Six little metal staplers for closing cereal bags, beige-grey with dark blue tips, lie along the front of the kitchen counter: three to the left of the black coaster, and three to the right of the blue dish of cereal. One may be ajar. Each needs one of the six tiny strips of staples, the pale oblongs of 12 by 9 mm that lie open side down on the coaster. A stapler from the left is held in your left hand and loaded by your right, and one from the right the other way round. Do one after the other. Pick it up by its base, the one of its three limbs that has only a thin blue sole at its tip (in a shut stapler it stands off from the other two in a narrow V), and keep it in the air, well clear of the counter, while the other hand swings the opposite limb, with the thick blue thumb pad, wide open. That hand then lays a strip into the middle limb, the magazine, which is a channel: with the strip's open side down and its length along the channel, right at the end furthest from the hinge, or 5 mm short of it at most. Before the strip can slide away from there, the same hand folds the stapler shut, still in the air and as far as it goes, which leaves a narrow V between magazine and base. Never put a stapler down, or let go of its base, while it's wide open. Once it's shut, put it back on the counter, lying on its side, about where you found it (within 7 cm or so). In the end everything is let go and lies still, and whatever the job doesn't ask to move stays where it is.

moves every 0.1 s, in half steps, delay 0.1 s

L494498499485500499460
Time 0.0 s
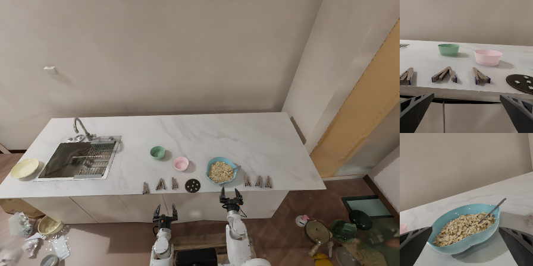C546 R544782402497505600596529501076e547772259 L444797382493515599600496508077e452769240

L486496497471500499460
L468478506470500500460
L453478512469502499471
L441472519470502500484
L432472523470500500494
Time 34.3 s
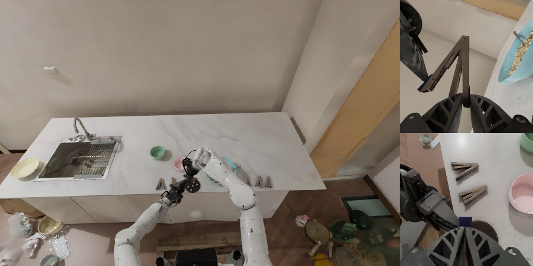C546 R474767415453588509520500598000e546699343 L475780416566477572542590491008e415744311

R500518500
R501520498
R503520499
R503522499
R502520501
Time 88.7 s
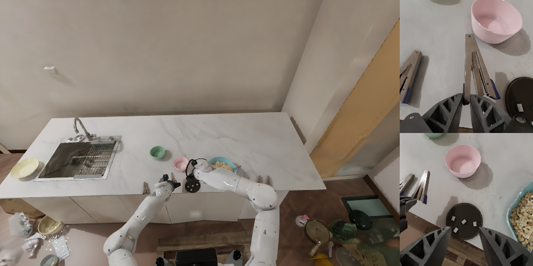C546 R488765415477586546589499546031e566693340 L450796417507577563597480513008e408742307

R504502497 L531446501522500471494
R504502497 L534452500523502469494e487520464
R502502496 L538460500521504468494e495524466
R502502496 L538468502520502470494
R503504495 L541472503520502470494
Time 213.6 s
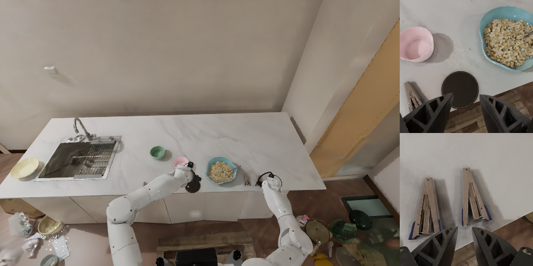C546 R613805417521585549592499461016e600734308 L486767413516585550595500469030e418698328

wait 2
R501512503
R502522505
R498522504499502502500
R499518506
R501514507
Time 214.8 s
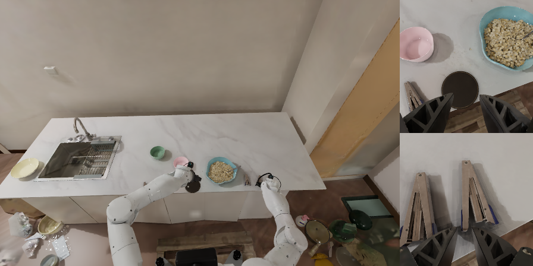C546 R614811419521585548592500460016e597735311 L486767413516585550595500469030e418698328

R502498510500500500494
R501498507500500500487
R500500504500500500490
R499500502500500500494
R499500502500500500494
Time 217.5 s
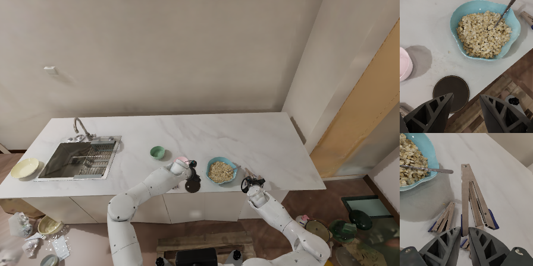C546 R581782417513558580581447525008e610723298 L491764412531586540579500439030e420690329

R445494494509482491494 L506498501500510500500
R433492494513476489494 L507498499497512501500e517480502
R438496493508480493494 L504498500499508502500e517476502
R442496494509482491494 L501496503501508503500
R432494496515478490494 L505498498499510502500
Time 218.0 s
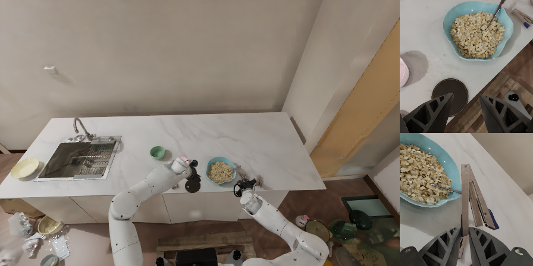C546 R567780416503550587570437533008e610724299 L492764412534587537574500432030e423686329

R435496495510480494494 L504498500499508502500
R439498495510480494494 L505500498499508502500
R429494497515478492494 L505498498499510502500e517484502
R437498494513482493494 L505498498497510501500e518480500
R437498496513480493494 L501498503499510502500
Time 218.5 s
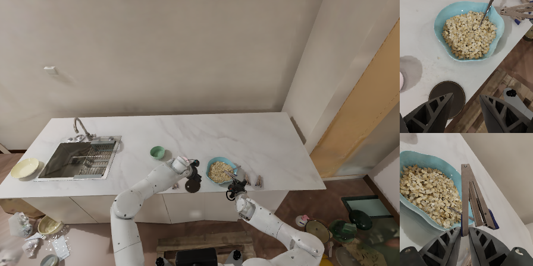C546 R551779415491540591558427538008e608727301 L495763412536587533567500426030e426685330

R431498498515476492494 L501500503501510503500
R445502498512482495494 L504500500499508502500
R444502500512482495494e486524506 L507498499500510500500
R432498500517476493494e482526509 L506498501500512500500
R448508495511482497494 L503500499499508502500
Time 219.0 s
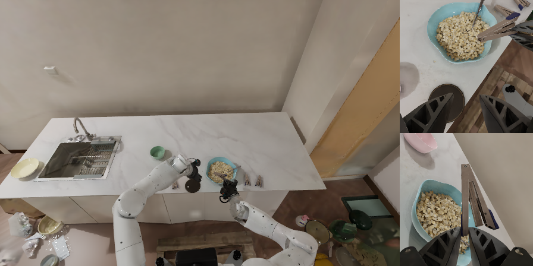C546 R535778415475528593545419537008e605731303 L496763412539587530560500420030e429683330

R448510495511482497494 L504500500499508502500
R436502498519476494494 L507500499499512502500
R455502499513484498494 L504500502499508502500e517492502
R459500501513482498494 L502500501499508502500
R443496502520474497494 L502500501499512502500
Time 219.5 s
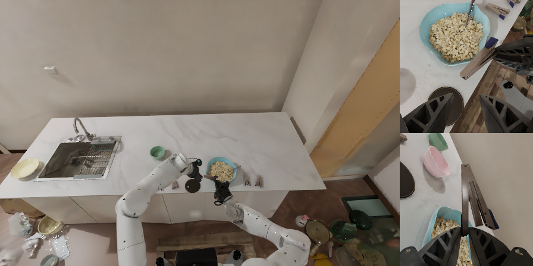C546 R522779413459518589535413534008e600735306 L498763412540588526554500416030e432683331

R440500502522472498494 L504502500499512502500
R449498503521474500494 L504504500499512502500
R469500504514484498494 L503504499498508499500
R475500505512486499494 L500504500498506499500
R473498504513482500494 L500504500499508502500
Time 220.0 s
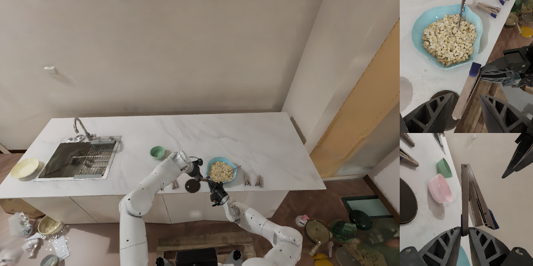C546 R510779413441505580526407526008e595738310 L499763412543588522545500411030e436683332

R478498504513484500494 L503504499499508502500
R485498503509490500494 L503504499499506502500
R486498504508490502494 L500504500
R485496503512486502494 L501504498
R486498504513484500494 L501506498
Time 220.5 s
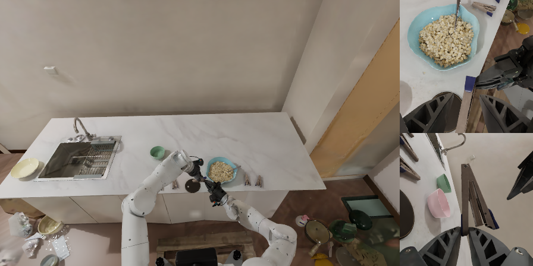C546 R505779413431497572524405520008e591740314 L500763412543588520541500409030e438684332

R488500505511488501494 L501506498
R490498506514482503494e467516516 L501506498
R487498502520474506494 L503506499
R497502510512486504494 L503506499
R496502507
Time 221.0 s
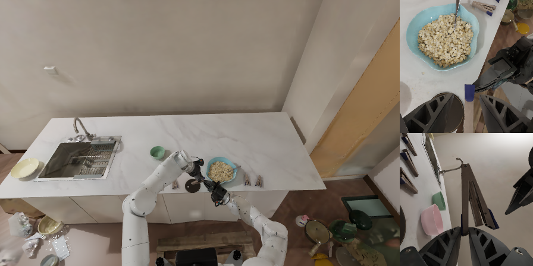C546 R502779413419487558523403511008e584742318 L500764412543588519541500409030e438685332

R496494503
hold
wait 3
L510522503
L520544508
L523548508
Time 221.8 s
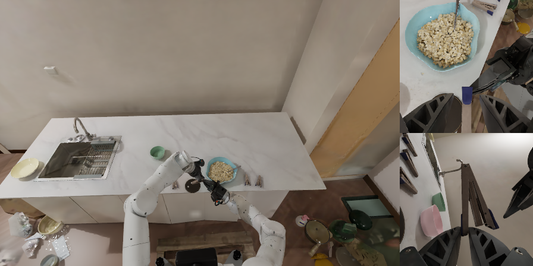C546 R502779414419487557523403510008e582743319 L502767413543588519541500409030e440686333

L516540508
L506522505500498500480
L501510503500498500480
L499502502500500500488
L500502500498500499495
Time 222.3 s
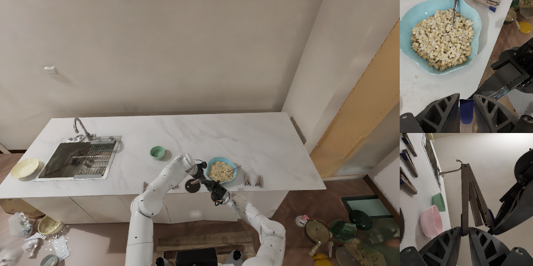C546 R502779414419486557523403510008e582743319 L505773414543588519541500409016e444691334

L495470497498500499495
L489440494500500500495
L476426490501500498504
L465430484
L453440478
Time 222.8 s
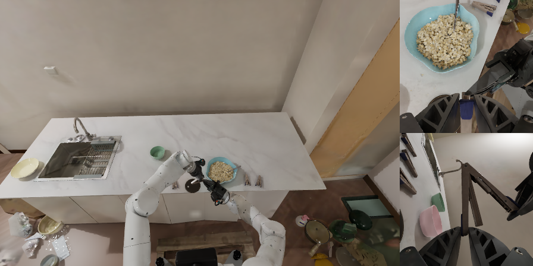C546 R501779414419486557524403510008e582743319 L501763413543588519541500409016e439685332

L445448476e433468476
L440464473e430480474
L440474473
L462484482
L460496481
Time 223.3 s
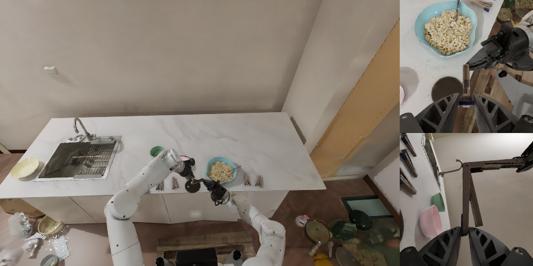C546 R501779414419486557524403510008e582743319 L487754406543588519541500409016e423678326

L445502476
L456502481
L459512483
R503504499 L449524478
R503504499 L456520484e464514483
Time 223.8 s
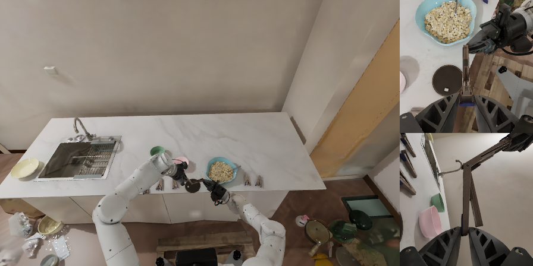C546 R501778414419486557524403510008e582743319 L476757401543588519541500409016e415677322

R502504501 L464528488e470520489
R504504502 L466536487
R505504503 L466536487
R505502503 L474534489
R505502503 L479534493
